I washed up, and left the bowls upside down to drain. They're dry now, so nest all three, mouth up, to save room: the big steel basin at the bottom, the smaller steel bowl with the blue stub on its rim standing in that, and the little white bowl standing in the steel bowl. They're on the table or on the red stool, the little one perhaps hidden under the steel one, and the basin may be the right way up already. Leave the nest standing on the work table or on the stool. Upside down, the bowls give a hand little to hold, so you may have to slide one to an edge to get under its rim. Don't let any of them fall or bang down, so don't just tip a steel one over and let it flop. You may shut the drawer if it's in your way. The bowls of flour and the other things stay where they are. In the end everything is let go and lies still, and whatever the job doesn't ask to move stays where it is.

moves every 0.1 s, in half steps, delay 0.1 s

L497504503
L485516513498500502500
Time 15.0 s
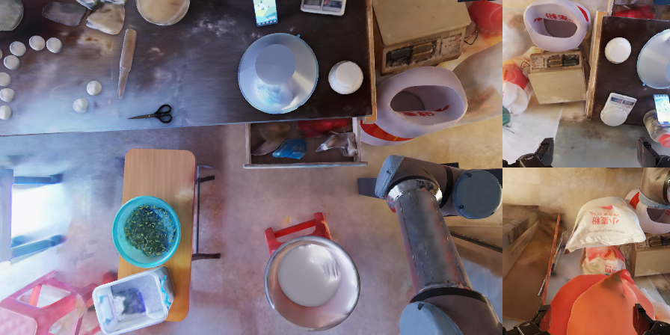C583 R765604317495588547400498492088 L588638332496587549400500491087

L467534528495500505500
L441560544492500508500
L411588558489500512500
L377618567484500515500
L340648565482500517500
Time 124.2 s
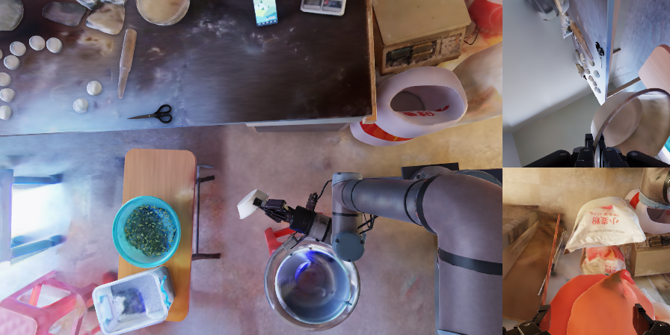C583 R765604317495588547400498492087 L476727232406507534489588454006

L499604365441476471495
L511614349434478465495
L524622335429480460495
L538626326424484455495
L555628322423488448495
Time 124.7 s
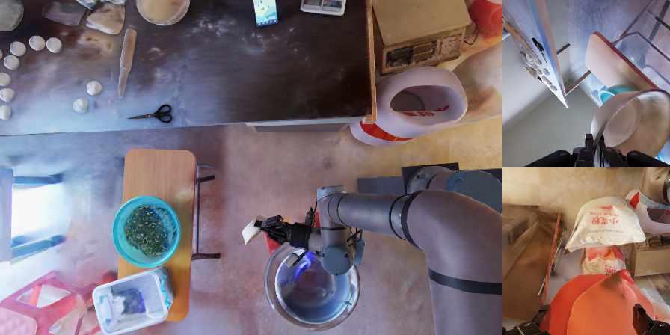C583 R765604317495588547400498492087 L476744210406531516510568427006

L572624319425494443495
L590620323428500437495
L605612328431504434495
L620604336437510431495
L629594348444514430495
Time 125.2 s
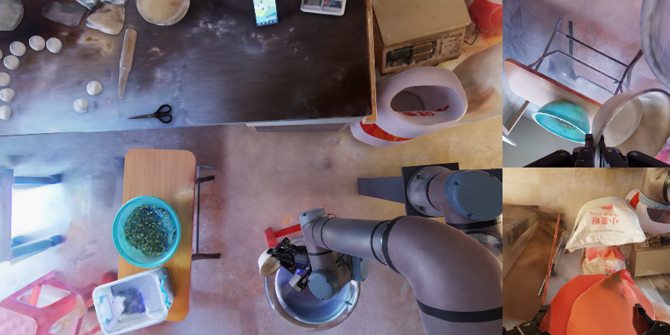C583 R765604317495588547400498492087 L485761185417556497526533409006

L635582360450520430495
L636570374458522431495
L633558390465524435495
L627548405472524441495
L616538421479524446495
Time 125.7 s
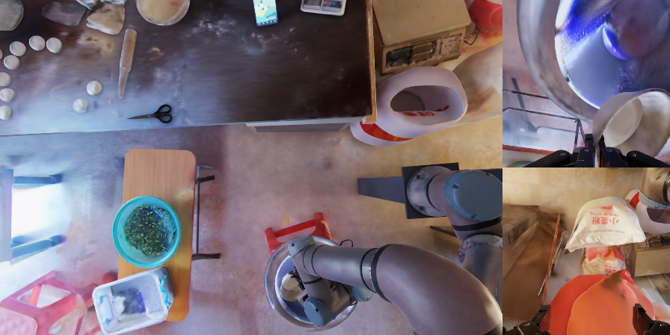C583 R765604317495588547400498492087 L506774162444581483522495403006

L602530436486520454495
L582522450490518463495
L561516466493512474495
L539510480496508483495
L523506489498504489495
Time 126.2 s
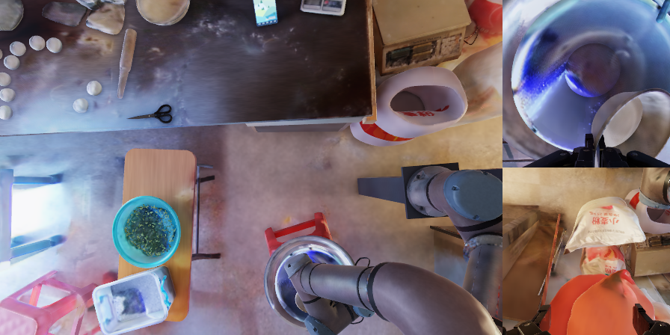C583 R765604317495588547400498492087 L521778153461590481510484402005

L511504494499502494495
L505504497
L502504498
L500504498
hold
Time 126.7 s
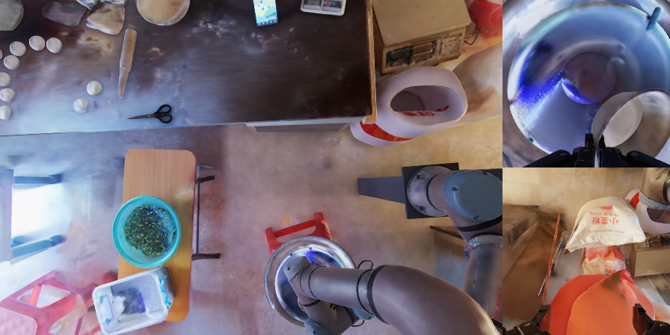C583 R765604317495588547400498492087 L523778152464591481508483402005

hold
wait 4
L498520500
L493570496
L491636496500500498495
L495696497
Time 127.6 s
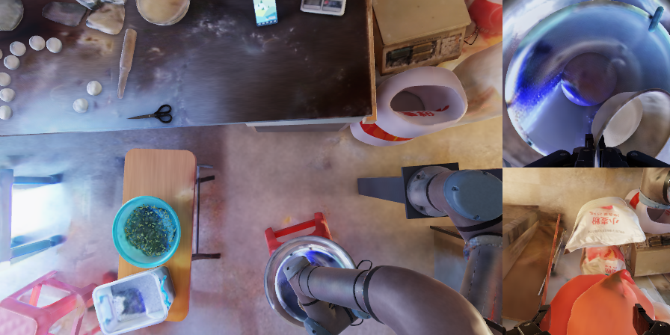C583 R765604317495588547400498492087 L523780151464592481508483402005

L502722500499498496495
L507700506
L509644506
L507590506
L503548505
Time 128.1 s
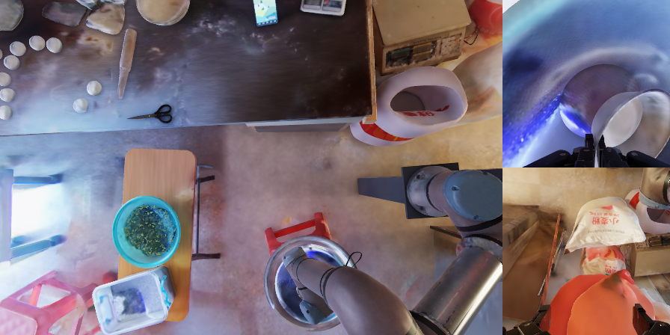C583 R765604317495588547400498492087 L523808151466592481508482402005

L502522502
L500510502
hold
hold
hold
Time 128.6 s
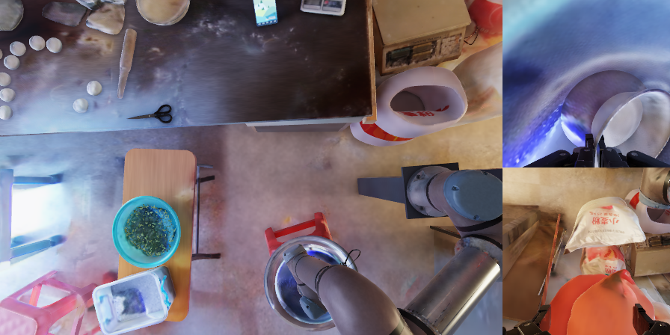C583 R765604317495588547400498492087 L523814151466592480508482402005

L500496500
L500496500
hold
hold
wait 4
L500502500500500500525
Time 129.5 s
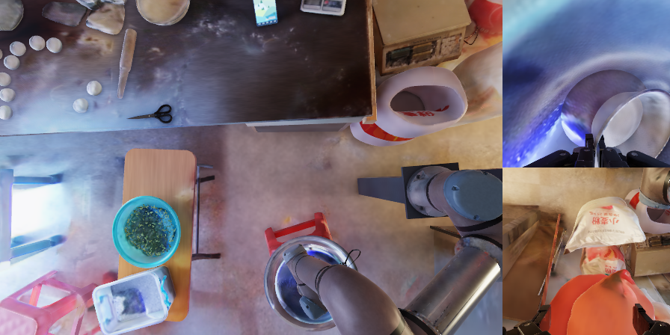C583 R765604317495588547400498492087 L523814152466592480508482402005

L500504500500500500525
L500506502500500500525
L500508502500500500525
L500508502500500500517
L500510502
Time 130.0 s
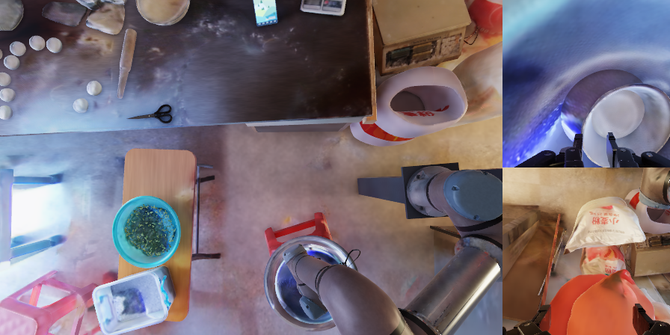C583 R765604317495588547400498492087 L523814152466592480508482402028

L500510502
L499510504
L501510504
L501510504
L502508502
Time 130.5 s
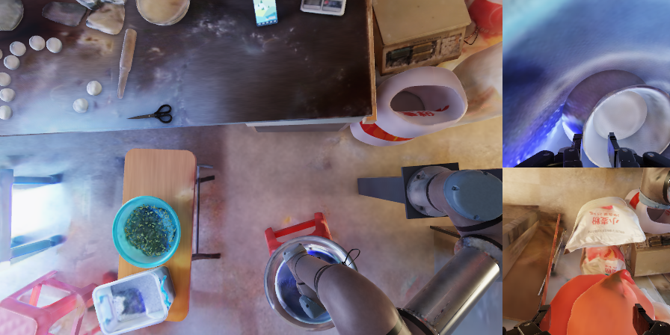C583 R765604317495588547400498492087 L523815152466592480508482402030

L502506502
L502504500
L502504500
hold
hold
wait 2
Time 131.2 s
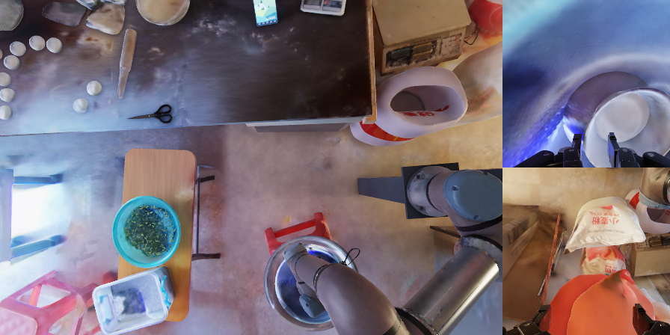C583 R765604317495588547400498492087 L523816152466592480508482402030

L503480503
L514432509
L534372522
L554324532
L569308542
L567334539
L551382530
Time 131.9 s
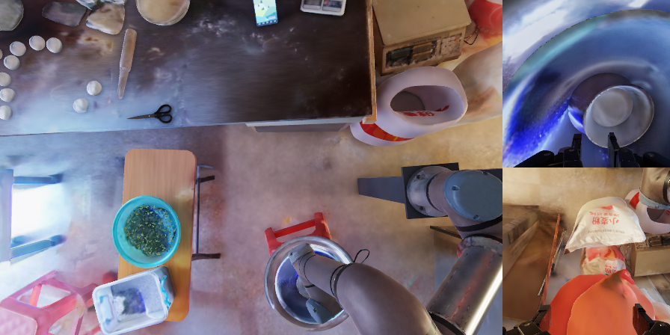C583 R765604317495588547400498492087 L529798155466592480508482402030

L535428520
L518460510
L509480506
L503488503
L502494500
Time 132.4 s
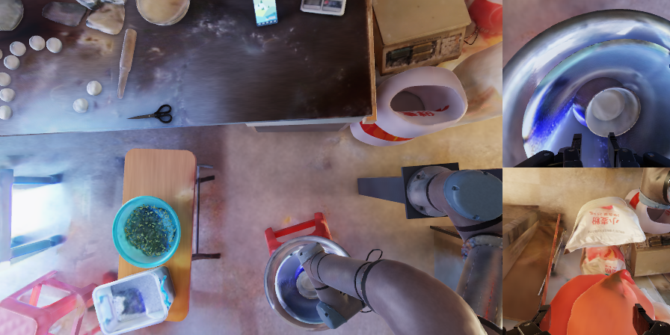C583 R765604317495588547400498492087 L534787158466592480508482402030

L500496500
hold
hold
hold
hold
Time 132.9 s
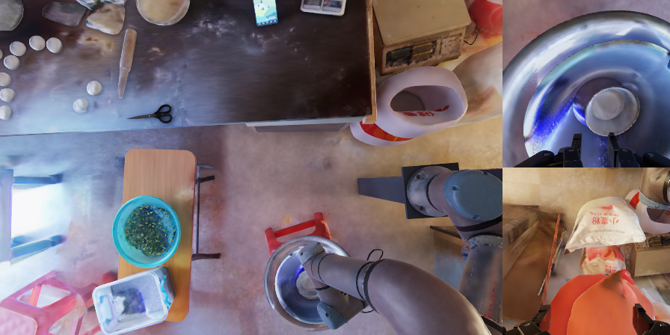C583 R765604317495588547400498492087 L534786158466592480508482402030

hold
hold
hold
hold
hold
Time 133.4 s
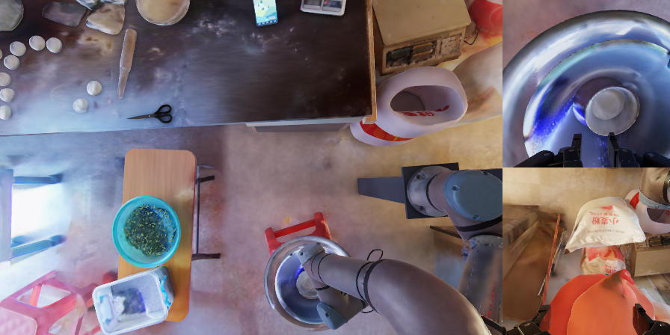C583 R765604317495588547400498492087 L534786158466592480508482402030

hold
hold
hold
hold
hold
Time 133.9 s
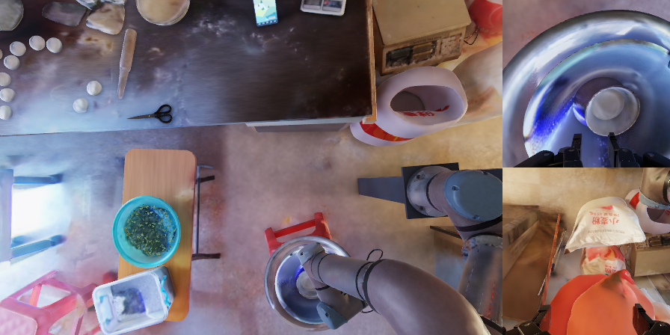C583 R765604317495588547400498492087 L534786158466592480508482402030

done
